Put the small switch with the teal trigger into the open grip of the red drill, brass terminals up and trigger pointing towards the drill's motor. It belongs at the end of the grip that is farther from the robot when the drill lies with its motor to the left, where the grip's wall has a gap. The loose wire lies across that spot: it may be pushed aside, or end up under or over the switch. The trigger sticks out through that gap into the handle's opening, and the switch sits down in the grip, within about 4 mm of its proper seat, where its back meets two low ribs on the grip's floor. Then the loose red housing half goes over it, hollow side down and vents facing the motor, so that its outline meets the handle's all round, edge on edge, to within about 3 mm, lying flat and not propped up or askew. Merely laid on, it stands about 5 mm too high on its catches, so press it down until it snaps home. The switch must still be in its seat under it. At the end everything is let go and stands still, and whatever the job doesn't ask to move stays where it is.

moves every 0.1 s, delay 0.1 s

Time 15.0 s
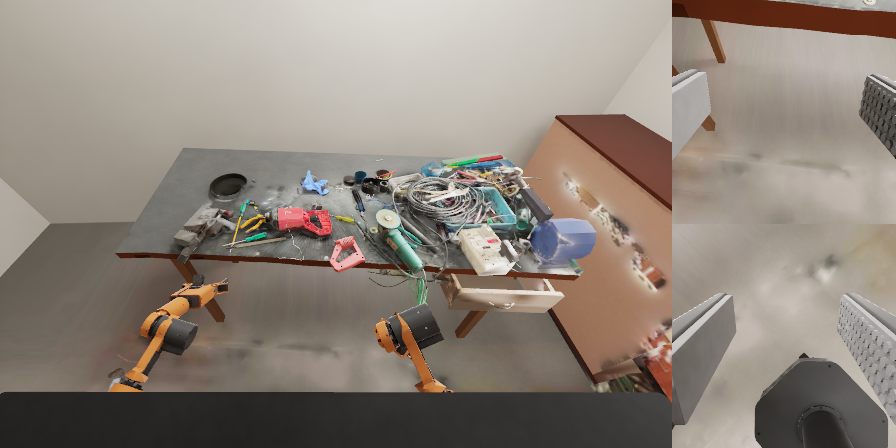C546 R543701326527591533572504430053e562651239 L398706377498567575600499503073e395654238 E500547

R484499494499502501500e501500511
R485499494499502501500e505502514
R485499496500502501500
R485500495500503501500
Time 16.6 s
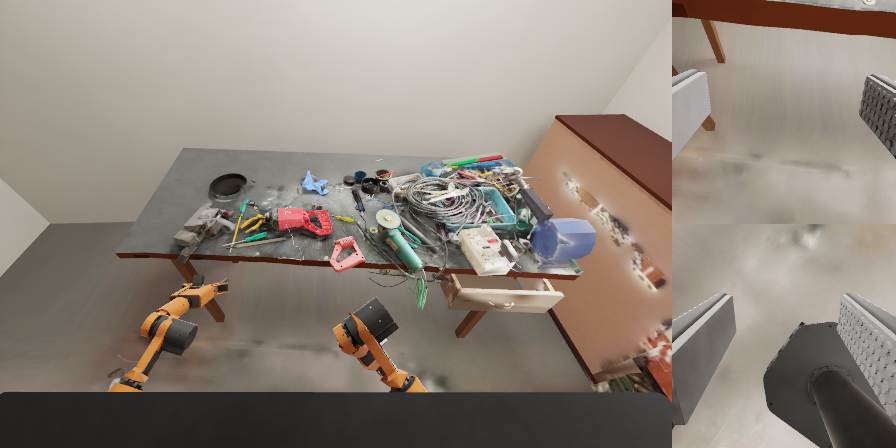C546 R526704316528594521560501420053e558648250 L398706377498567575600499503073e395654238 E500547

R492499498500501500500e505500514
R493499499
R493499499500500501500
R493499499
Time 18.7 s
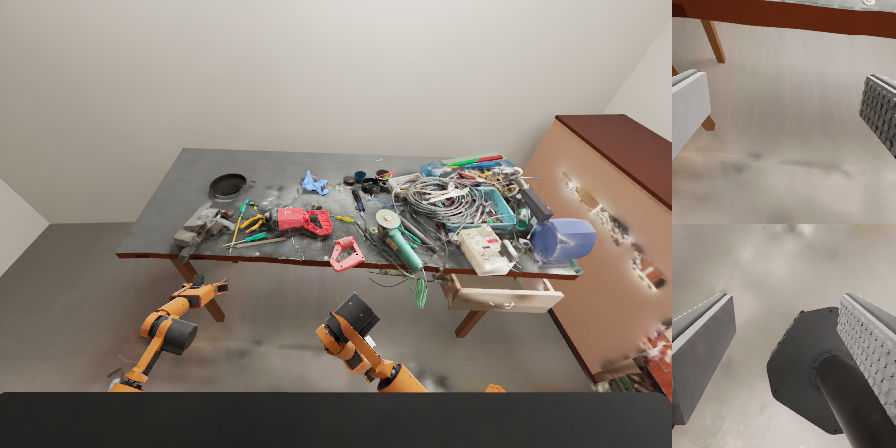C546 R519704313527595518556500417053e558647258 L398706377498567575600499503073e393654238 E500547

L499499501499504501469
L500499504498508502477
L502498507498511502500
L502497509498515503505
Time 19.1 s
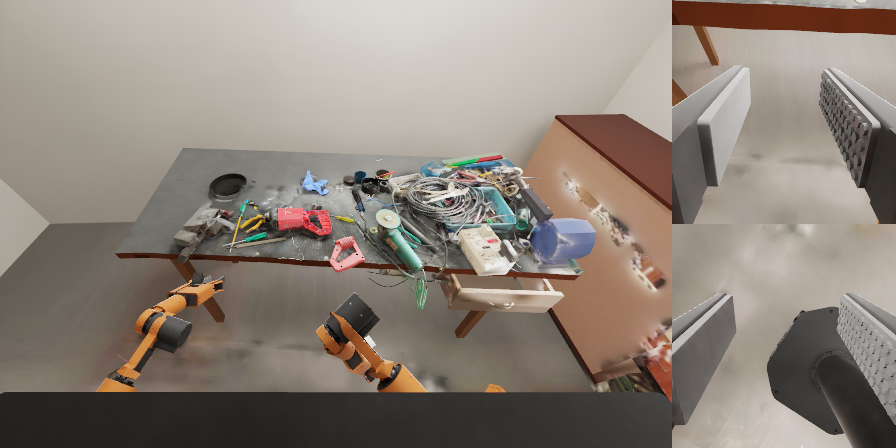C546 R519704313527595518556500417053e558647258 L398705379505568573600501493039e384651242 E500547

L502498510497517503500
L501497511497518503500
L501496511497518504500
L501496511497517504500
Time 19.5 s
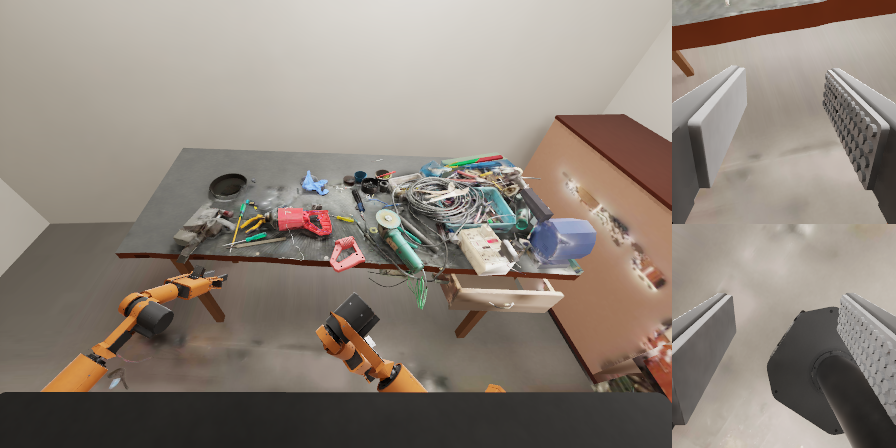C546 R519704313527595518556500417053e558647258 L400705383520572567594505466041e364642253 E500547

L501496511497517503500
L501496511497518503500
L501496511497518503500
L501496511497517503500
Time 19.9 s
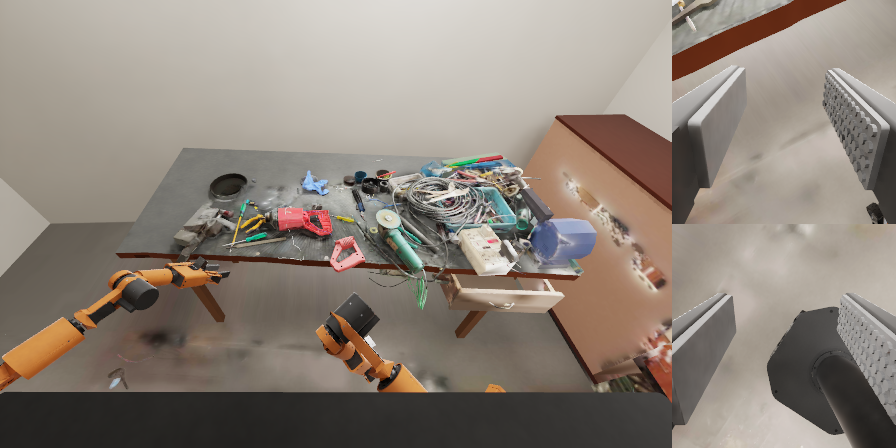C546 R519704313527595518556500417053e558647258 L402704387533576556581507442041e349629268 E500547

L500495511497516503500
L502495512497516503500
L504496511497517503500
L506496510497517503500
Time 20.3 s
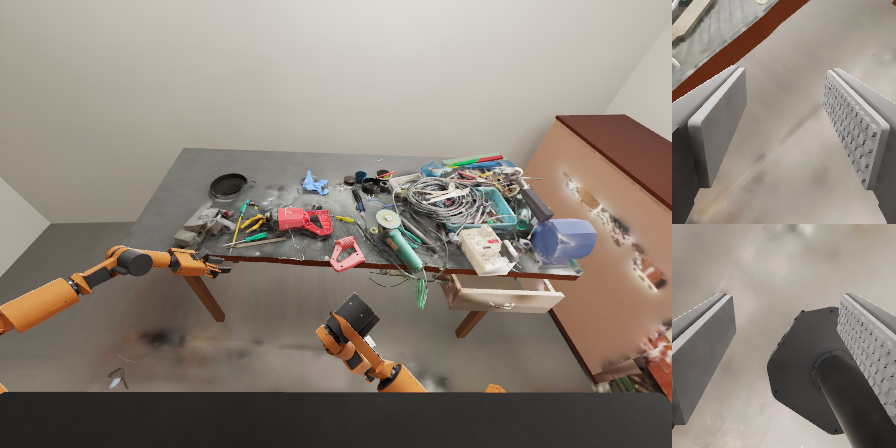C546 R519704313527595518556500417053e558647258 L403703391541579545565509425041e345618282 E500547

L506496509497515502500
L505496507498509501500
L505497506498508501500
L504499505498511502500
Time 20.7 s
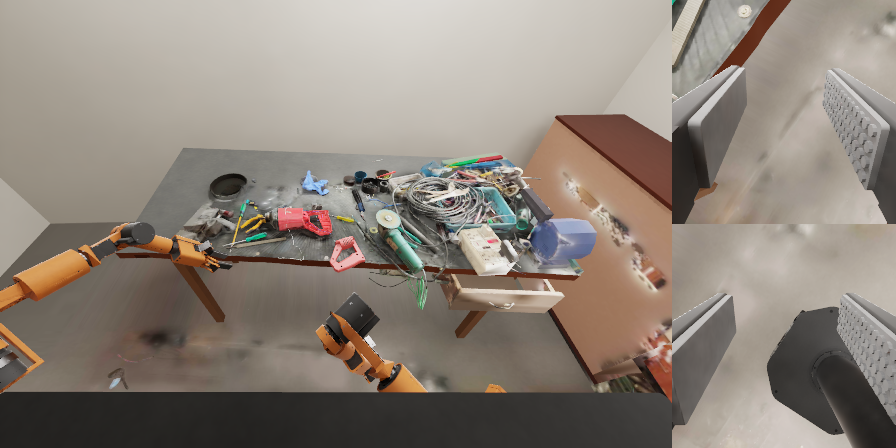C546 R519704313527595518556500417053e558647258 L405703394546583532547509412041e351612295 E500547

L505497506498510501500
L505498505498509501500
L505498505498509502500
L504497506498509502500
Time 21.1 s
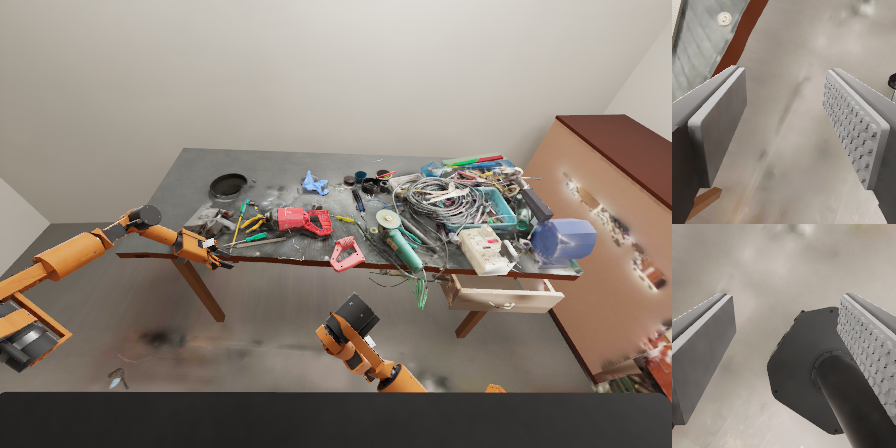C546 R519704313527595518556500417053e558647258 L406703395547585524534507406041e357610302 E500547

L504497505499508501500
L504498504499506500500
L503499504499506501500
L504498504499507501500
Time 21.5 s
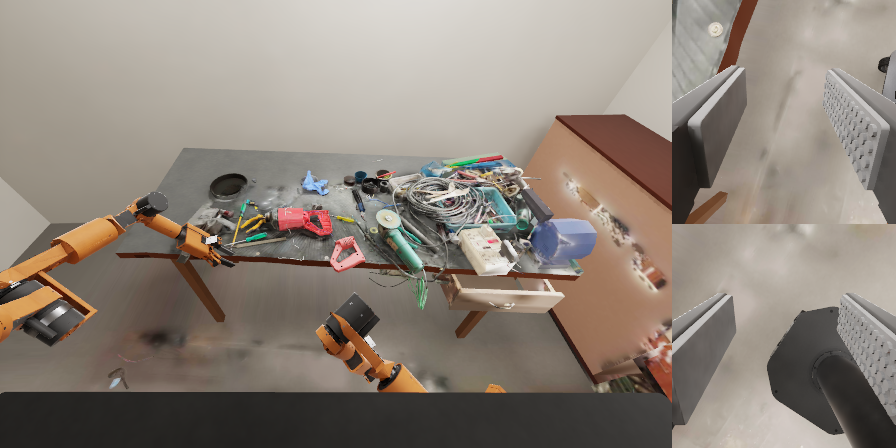C546 R519704313527595518556500417053e558647258 L408703397548587515521506402041e368605312 E500547

L503498504499507501500
L503497505498506501500
L503497504499503500500
L506495505499503500500e514493512
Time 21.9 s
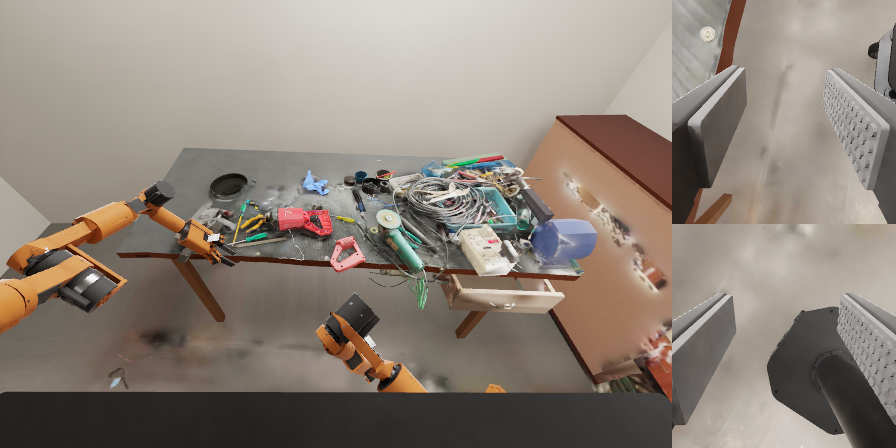C546 R519704313527595518556500417053e558649258 L411702399548587510511505401041e378598321 E500547

L503499503499506501500
L502499505499507501500
L502500505499506501500
R500497500 L501501504499505501500
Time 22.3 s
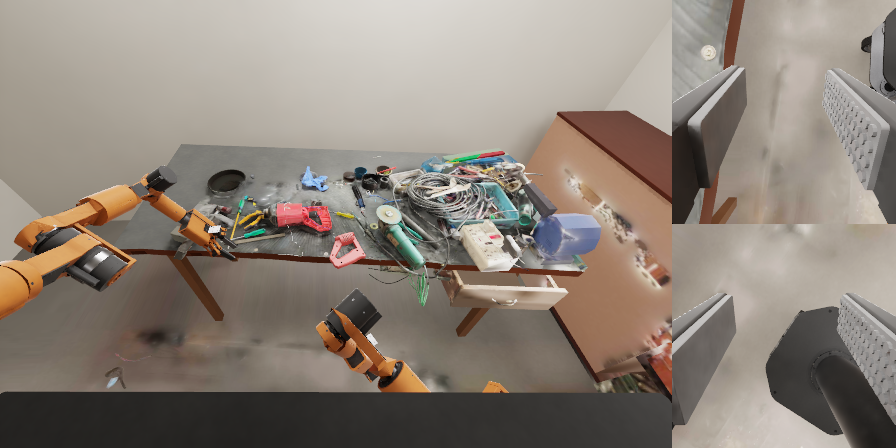C547 R519696306527594518555500417053e557645252 L411692392546589505504503400041e383588318 E500547

R500494500 L501501504499505500500
R500493500 L499501503
R500492500 L499501502
R500491499e497494499
